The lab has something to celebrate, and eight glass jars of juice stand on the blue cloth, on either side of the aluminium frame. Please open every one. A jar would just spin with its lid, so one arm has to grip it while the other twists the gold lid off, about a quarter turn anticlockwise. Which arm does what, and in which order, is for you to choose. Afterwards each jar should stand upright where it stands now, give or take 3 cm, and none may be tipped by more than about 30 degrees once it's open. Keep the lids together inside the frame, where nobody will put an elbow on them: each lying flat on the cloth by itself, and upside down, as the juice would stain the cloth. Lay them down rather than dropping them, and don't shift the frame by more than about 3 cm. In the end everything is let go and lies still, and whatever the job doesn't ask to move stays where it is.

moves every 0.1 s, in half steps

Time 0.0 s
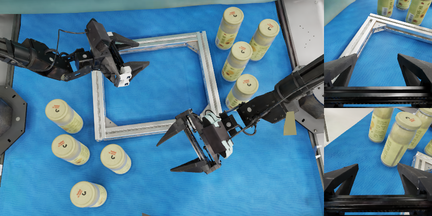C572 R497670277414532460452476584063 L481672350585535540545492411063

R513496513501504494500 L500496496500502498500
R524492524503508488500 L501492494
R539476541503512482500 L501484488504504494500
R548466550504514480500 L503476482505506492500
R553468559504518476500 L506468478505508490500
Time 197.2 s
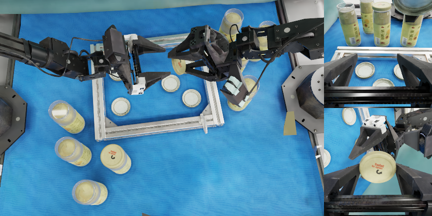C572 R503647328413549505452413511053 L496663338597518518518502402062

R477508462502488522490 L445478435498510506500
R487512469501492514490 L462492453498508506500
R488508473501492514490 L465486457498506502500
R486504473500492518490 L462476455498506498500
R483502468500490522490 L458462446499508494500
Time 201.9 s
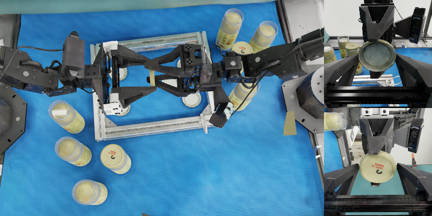C572 R488635315400499493501400501062 L490634315600500508508499400054

R522500502 L452512500497498508490
R538500503 L433530504497498516490
R542500504 L433538504497498518490
R554500505 L439550509496496526490
R564502505 L442562517493492536490
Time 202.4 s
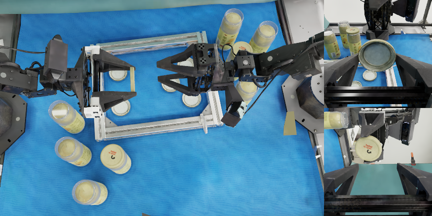C572 R494635316400499493501400501062 L480639314599510507508499400054

R562504501492500499500 L450572524492492544490
R554506497486498499500 L460572527492490547490
R545512490476496496500 L469570532494490548490
R538514483470494495500 L479566530494490548490
R528518478466492495500 L491556533494490546490
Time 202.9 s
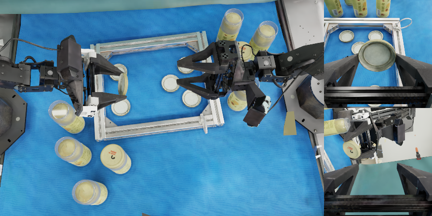C572 R505635315400499492500402517062 L472655318588547511514498401054

R522518474464492493500 L497556534494492546490
R517518469462492493500 L503554534494492546490
R513516469460492493500 L505554537492492546490
R508520471459492491500 L507552537490492545490
R506524470459492491500 L509552535490490545490
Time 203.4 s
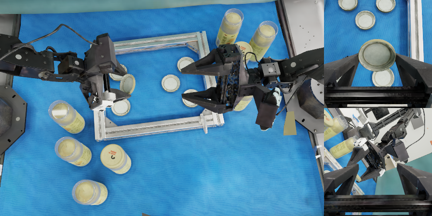C572 R507636309401498487495412548062 L473668324565575511518499402054

R503528468459490489500 L509548533490492545490
R501528466459490489500 L509548533492494546490
R499526466459492489500 L505546533492494544490
R499522464459492489500 L503544532490492543490
R497518464459492489500 L501540530490492543490
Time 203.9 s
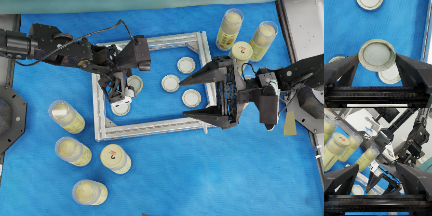C572 R507640302402500481486434574062 L475679328535594507521499402054

R493514465461492489500 L499536530490492545490
R491510467461492491500 L498532524491492541490
R491508467461492491500 L496530524491492539490
R491510467461492491500 L496526520493494532490
R491506467463492491500 L496522520494494528490
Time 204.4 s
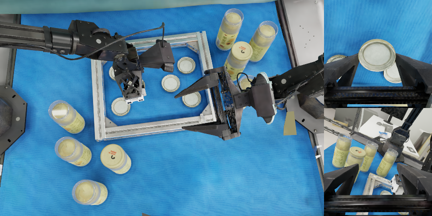C572 R505642296403500476477464590062 L475688331505600501523499403054

R493506469463492491500 L497520516497494516490
R494504473467494491500 L499516516499494506490
R496504480478496494500 L501508512
R498504482482496497500 L503504512
R495504484480496494500 L501504512
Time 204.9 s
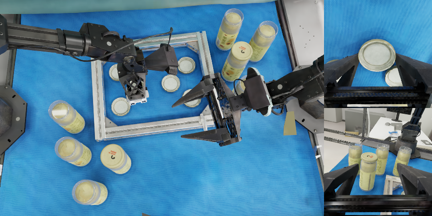C572 R504642292404500473473487595062 L475693332499600499524500403054

R495502484482496495500 L501506510
R498502482482496495500 L501508510
R498506482482494495500 L499510512
R497504486490496497500 L501504510
R499500492 L497498510
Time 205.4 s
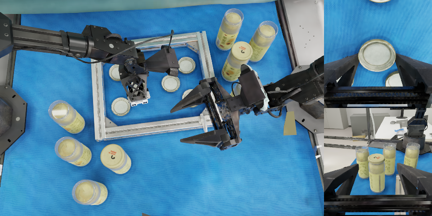C572 R504643290404500471471501596062 L476695332500600500524500403054

R501502494 L497498510
R501500494 L497496510
R501500494 L497498510
R501502494 L497496510
R501500494 L497496510
L497498508
L497498508
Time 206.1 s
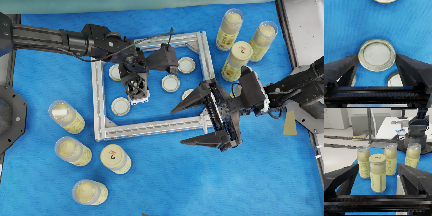C572 R504643289404500471471501596062 L475695333500600500525500403054

hold
L500496496
L500496496
L502496496
L498498496
L500496496
L500498496
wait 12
R494506499 L500500500500500500514
R488514495498502498500 L502500500500500500509
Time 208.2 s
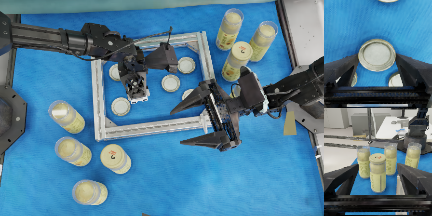C572 R503643289404500471471500596062 L475695333500600500526500403055

R481524492500504498500 L502498500500500500507
R479528488500504498500
R475534486500506496500 L504478500
R471538486500506496500 L506458502500500496500
R469540483500508498500 L510436503
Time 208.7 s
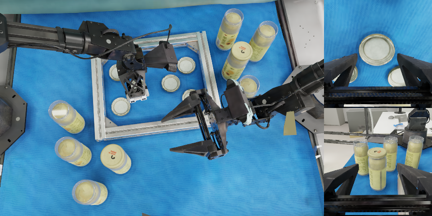C572 R498651286403503475475500597062 L475691333500600500526500403062

R467542483500508498500 L510424503
R471536484498508500500 L506426480498506498500
R475532488498508500500 L501430460494510499500
R479528488500506500500 L499432446492512499500
R486514495 L501454460494510499500
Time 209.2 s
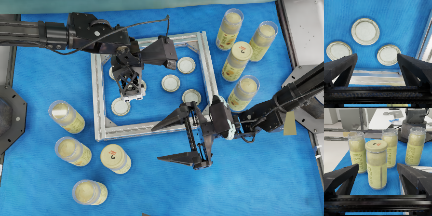C572 R492659283402504480480501598062 L474677327499600497521497402062

R488512495500504502500 L501458460496512498500
R486514495500506502500 L498456452496516498500
R483520489500506502500 L499446438494520498500
R489512491 L500460450494516498500
R489512493500504502500 L500460454496516498500
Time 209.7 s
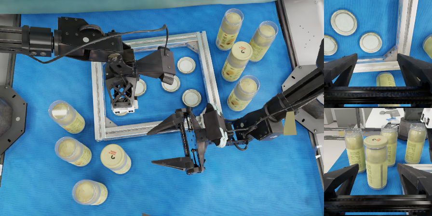C572 R488663282401504483483500599062 L472668316499600493510493401062

R486512495500506502500 L498456448496520498500
R486516495500508502500 L497448436496524498500
R491508493 L500460450496518498500
R491510493498504502500 L500466450498520496500
R489510493498506504500 L499464442498524496500
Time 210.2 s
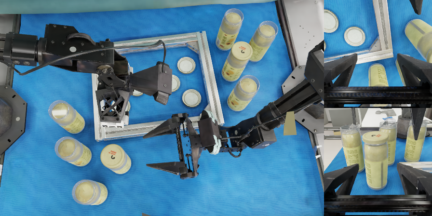C572 R485667281401503488488500599062 L470660304498600492495491401062

R488512495500506504500 L497464438498526496500
R487512493500508504500 L496466427498532496500
R487514493500508504500 L496470427500536496500
R491508493500506502500 L498478448502526496500
R490506495500506502500 L498486454504526496500
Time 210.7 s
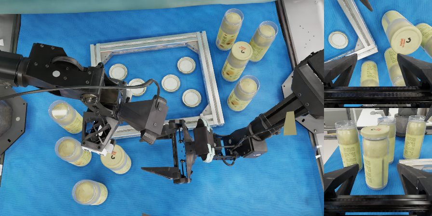C572 R483671279400502493493500600062 L467654290498600492472492404062

R490506495500506502500 L502490458506526497500
R492504495498506502500 L503492462504524496500
R495502494498506504500 L501494464504522498500
R494504496 L502496472504520498500
R494500496 L504496476504518498500
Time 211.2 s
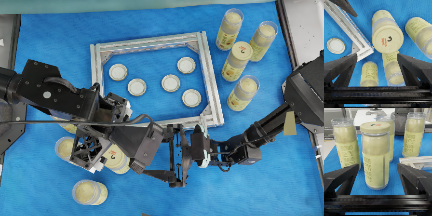C572 R481674278400501497497500600062 L466653282499600496457496410062

R496500498500502502500 L504500480504514498500
R496496498 L505500482504512498500
R496498498500504502500 L505502482504512498500
R496498496 L505502482502512498500
R496500496 L506502480502512498500
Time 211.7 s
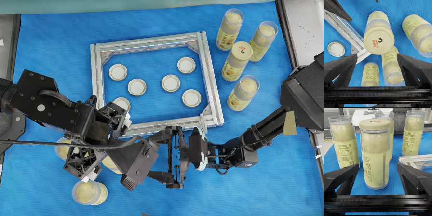C572 R480675278400500500500500600062 L465653279500600499449499414062

R498498496 L507502489502508500500
R500496498 L509504493
R500492498 L508504499
R502492498 L508506499
R502492498 L510506499
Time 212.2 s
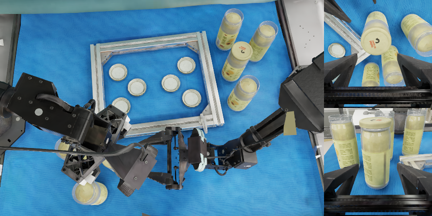C572 R479676278400500500500500600062 L465652278500600500447499415062

R500490500 L510506499
R500492498 L506506499
R500492500 L502504498
R500492500 L502502500
R500494500
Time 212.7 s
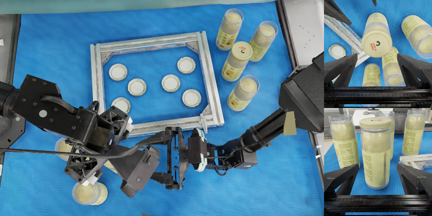C572 R479676278400500500500500600062 L466653277499600500446499416062

R500492500
R500492500
R500494500
hold
hold
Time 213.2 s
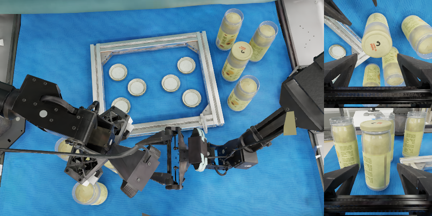C572 R479675278400499500500500600062 L466653277499600500446499416062

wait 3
R486502499500504498500 L500514500
R472502498500508496500 L504528498
R454502494498512498500 L500542500
R446502493498514500500 L496548502
R448512498500516498500 L494544501
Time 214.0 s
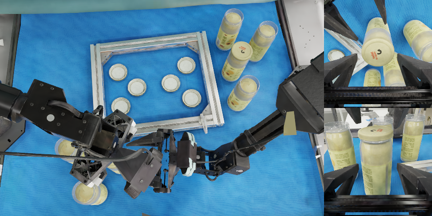C572 R472673277400500507507500600062 L467658277501600499446500416062

R450514500500516498500 L494538501
R455512504498516500500 L492524501
R464514503498514498500 L492512501
R476512502500510498500 L492508503
R486510501 L492508501
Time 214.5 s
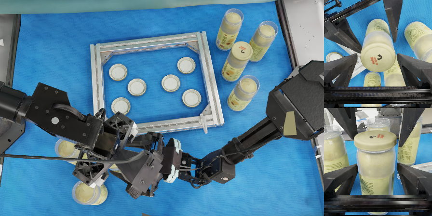C572 R465674278401501516516501599062 L467661277501600499446500416062

R494510499 L492508503
R494512498 L492506501
R496512500 L496506504
R496512498 L496504500
R496508498 L498504500
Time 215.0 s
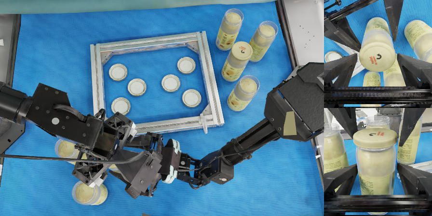C572 R465675278401501517517500599062 L467662277500600500446500416062

R498504498
hold
hold
R500498500500500502478 L500498500500498498478
R498496500502500502478 L502498500498498500478
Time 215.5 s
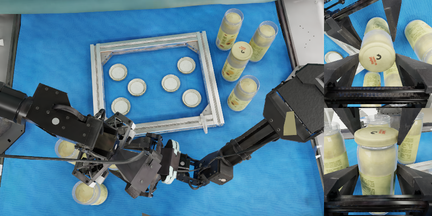C572 R465675277401501517517500599054 L466662277500600500446500416054

R498494502500500502486 L500496500500496500487
R500496500500500502486 L500496500500494500487
R498494500500500502486 L502496500500482498487
L502498500500468498490
R500496500 L500496500498450500490
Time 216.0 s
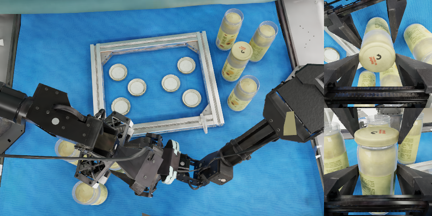C572 R465675277401501517517500599054 L466662277500600500458500409053

L500496500500436500490
R500496500 L502496500500420498490
L502496500500410498490
L502496500500398498490
L502496500500390498490
